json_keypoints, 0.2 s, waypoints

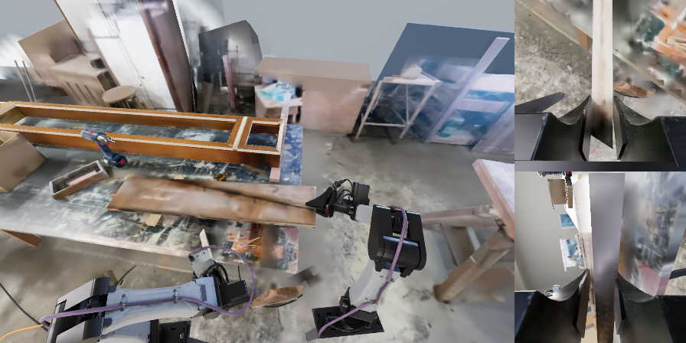R 381 -266 118, 56 77 -30, -10 -30 -95, 25. L 152 125 68, 72 22 -66, 36 -93 9, 23. Camera -70 -33 852, 67 -3 -74, -8 -100 -3
{"right": {"points": [313.4, -358.5, 154.2, 383.1, -259.3, 139.2, 378.7, -273.1, 96.3]}, "left": {"points": [65.2, 98.7, 146.7, 159.7, 104.8, 69.9, 144.4, 144.5, 66.2]}}

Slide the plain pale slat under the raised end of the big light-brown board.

{"right": {"points": [313.3, -358.4, 154.2, 381.8, -263.2, 127.2, 379.9, -269.2, 108.3]}, "left": {"points": [67.5, 65.0, 141.6, 163.8, 67.9, 69.4, 159.9, 87.5, 67.7]}}
